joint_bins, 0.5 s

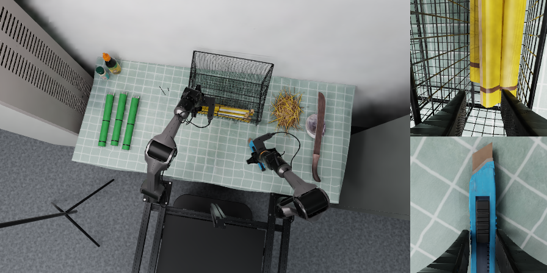R joints 31 88 -32 -2 22 3, 224 -157 23, 20 13 -97, 51 -86 -1, 24. L joints -17 115 -92 -3 59 77, 422 148 111, 21 -7 -97, -97 6 -22, 32. Camera 40 73 1308, 19 2 -98, 11 -99 0

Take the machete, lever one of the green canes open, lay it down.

126 116 124 132 142 122 129 139 84 174 101 120 120 78
